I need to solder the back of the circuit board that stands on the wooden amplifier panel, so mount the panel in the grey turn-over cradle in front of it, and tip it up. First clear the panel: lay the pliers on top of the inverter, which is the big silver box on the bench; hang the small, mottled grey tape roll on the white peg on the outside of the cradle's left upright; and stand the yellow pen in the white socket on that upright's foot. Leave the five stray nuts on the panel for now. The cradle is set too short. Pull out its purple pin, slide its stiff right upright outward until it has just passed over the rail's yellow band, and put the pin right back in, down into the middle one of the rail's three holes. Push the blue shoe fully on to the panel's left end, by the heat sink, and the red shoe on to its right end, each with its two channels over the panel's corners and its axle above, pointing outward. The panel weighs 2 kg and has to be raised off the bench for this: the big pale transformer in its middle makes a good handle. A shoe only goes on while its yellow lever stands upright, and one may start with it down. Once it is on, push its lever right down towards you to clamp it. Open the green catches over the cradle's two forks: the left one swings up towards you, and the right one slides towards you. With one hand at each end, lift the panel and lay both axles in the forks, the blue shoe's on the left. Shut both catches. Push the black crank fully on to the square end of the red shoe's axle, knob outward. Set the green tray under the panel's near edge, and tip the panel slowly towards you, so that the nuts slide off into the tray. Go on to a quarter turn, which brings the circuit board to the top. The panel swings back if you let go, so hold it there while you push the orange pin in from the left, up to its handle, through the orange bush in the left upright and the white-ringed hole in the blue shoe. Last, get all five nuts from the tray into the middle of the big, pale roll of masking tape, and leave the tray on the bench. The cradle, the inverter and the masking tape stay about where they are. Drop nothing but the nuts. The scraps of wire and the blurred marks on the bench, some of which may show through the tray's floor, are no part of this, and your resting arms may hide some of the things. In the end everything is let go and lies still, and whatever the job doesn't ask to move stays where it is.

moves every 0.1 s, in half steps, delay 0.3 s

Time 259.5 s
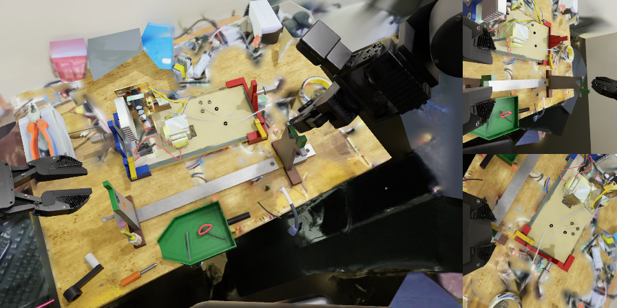C566 R534654337466590526562500579000e618587284 L433651304576556532536504407030e383592200

L493518492494496499500
L493518492494496499500
L493520492494496499500
L493520492494496501500
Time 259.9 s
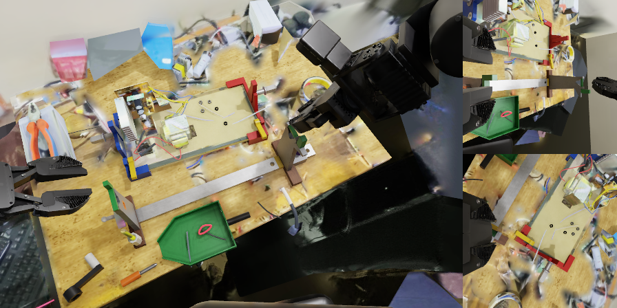C566 R534654337466590526562500579000e618587284 L433651304576556532536503407030e383592200

L493520492494496501500
L491520492494496501500
L491520492494496499500
L491520492492496498500
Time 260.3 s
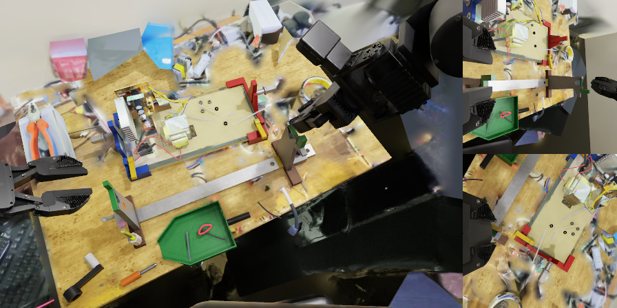C566 R534654337466590526562500579000e618587284 L433651304577556532537504407030e383592200

L491520492492496500500
L493520494494496501500
L493518494494498499500
L493518494494498499500
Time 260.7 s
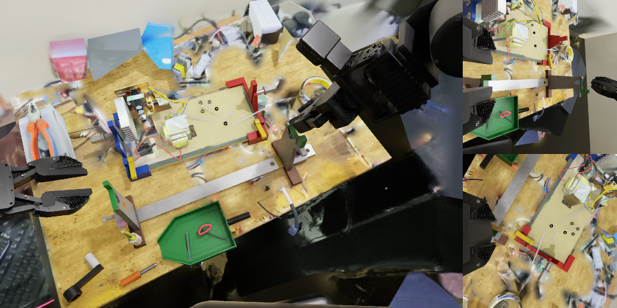C566 R534654337466590526562500579000e618587284 L433651303577556532537503407030e383591200

L493518494494496501500
L493518494494496501500
L491518494494496501500
L491518494494496501500
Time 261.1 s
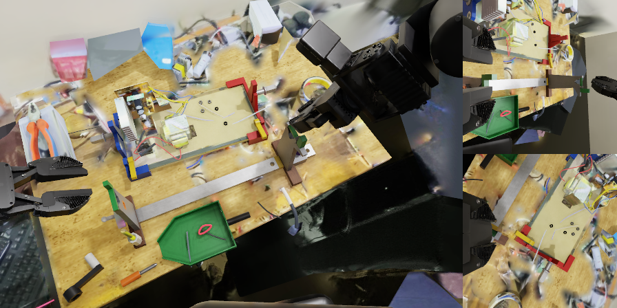C566 R534654337466590526562500579000e618587284 L433651303577556532536503407030e383592201

L491518494494496499500
L491518492494496499500
L491520492494496501500
L493520492494496501500
L493520492494496499500
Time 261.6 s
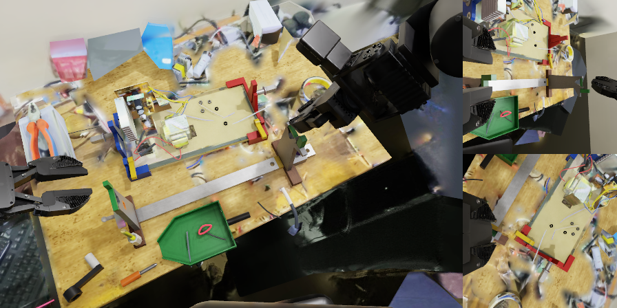C566 R534654337466590526562500579000e618587284 L433651304577556532536503407030e383592201

L491520492494496499500
L491520492492496500500
L491520492492496500500
L493518494494496499500
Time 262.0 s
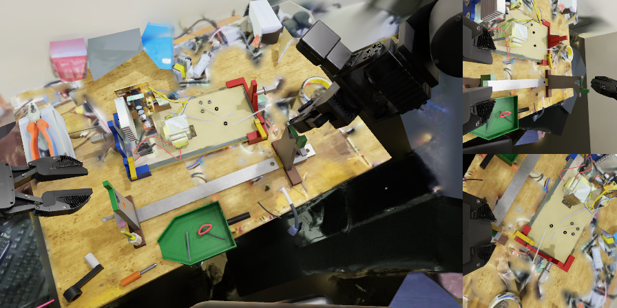C566 R534654337466590526562500579000e618587284 L433651304577556532536504407030e383592200

L493518494494496499500
L493520492494496501500
L493520492494496501500
L493520492494496499500
